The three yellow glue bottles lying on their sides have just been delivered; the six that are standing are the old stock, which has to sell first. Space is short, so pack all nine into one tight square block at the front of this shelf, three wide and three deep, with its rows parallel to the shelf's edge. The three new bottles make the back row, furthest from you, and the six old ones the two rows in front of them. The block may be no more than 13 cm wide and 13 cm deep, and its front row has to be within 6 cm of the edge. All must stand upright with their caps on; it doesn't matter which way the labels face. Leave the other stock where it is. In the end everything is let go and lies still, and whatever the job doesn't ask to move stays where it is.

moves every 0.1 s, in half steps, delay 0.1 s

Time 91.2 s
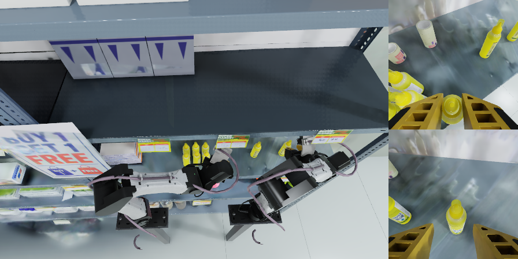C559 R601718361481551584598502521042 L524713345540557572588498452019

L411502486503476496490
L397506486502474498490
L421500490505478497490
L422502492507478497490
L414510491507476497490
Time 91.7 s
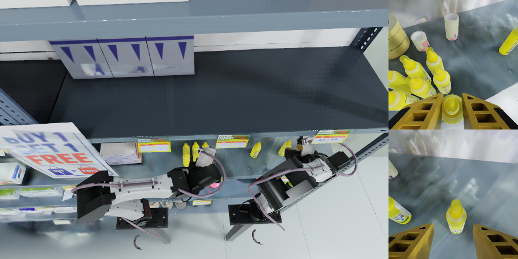C559 R601718361481551584598502521042 L510713343531557576593498463019

L399514488508474499490
L422508492509478497490
L428512497510476498490
L431518499510476500490
L428522497510474502490
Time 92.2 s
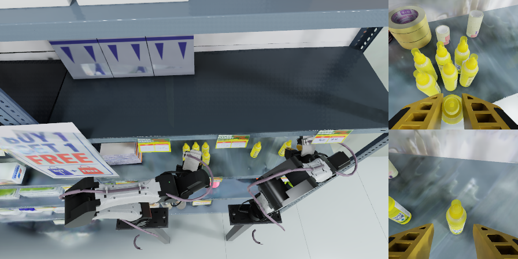C559 R601718361481551584598502521042 L496715342522555580597499475019

L438514498512476500490
L454508499510482498490
L469510505510488498490
L480514509508492499490
L484520510506494501490
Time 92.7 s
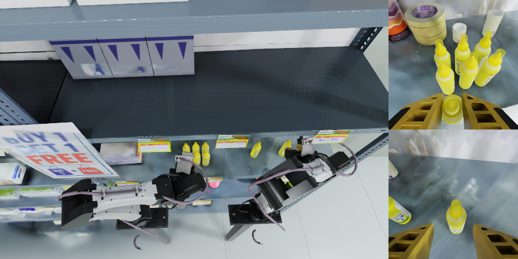C559 R601718361481551584598502521042 L490718342515553584599499484019

L484522510505494505490
L482526511503496509490
L482526511503496509490
L482526509503498509490
L481524503500498510490
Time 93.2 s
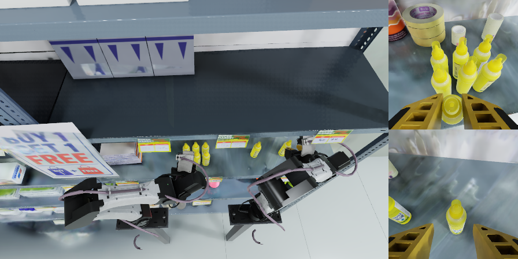C559 R601718361481551584598502521042 L491719345515551585599496485019

L480520499500498510490
L480516499501498508490
L480514499501498506490
L480514497501498506490
L482512497501498506490
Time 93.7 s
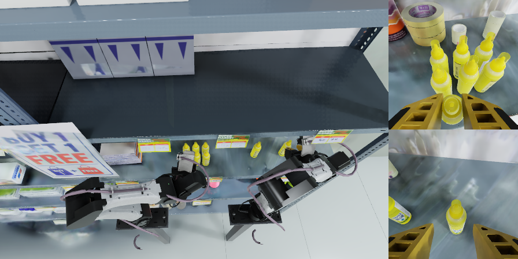C559 R601718361481551584598502521042 L491721345514551585599498485019

L486506498
L490500500
L492498501
L494498501
L496498501
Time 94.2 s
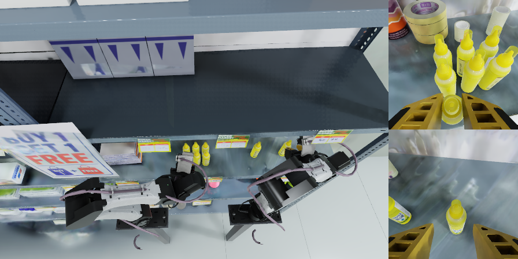C559 R601718361481551584598502521042 L489722345512552585599500486019

hold
hold
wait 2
R498508514 L500502500
R496514526 L500504502
R494520527 L500504502
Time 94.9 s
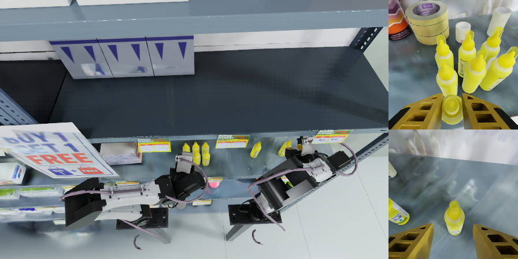C559 R602718362482550585598500521042 L488722345512551585599501486019

R489528521495504509500 L500504502
R488532512493504509500 L504502503
R489532508493506509500 L504502503
R491532509493504507500 L504502503
R491532509493504507500 L504502503
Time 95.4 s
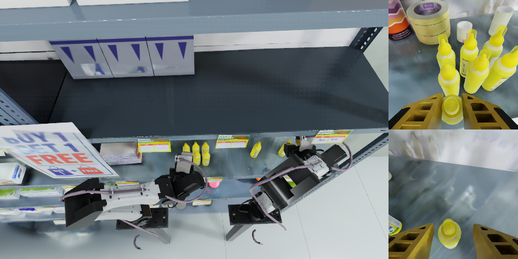C559 R601719367482549585598498522042 L488723346511551585599501486019

R491532509493504507500 L504502501
R491528503493504507500 L506502501
R490524498493504507500 L504504501
R493522495493504505500 L504504499
R493520495493504503500 L502506498
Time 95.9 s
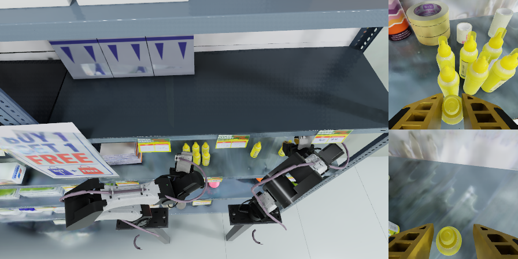C559 R601720370481549585598500522042 L488722346512550586599500486019

R493520493493504503500 L502504498
R493520493495502503500
R495514495
R498508498
R498504500
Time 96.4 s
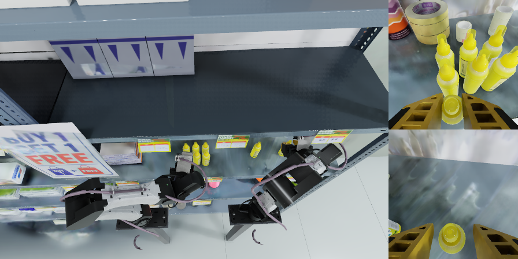C559 R600723369481550584598502521042 L488723346512551585599501486019

hold
hold
hold
hold
R500500500500500500468 L500500500500500500514
R500500500500500500468 L500500500500500500513
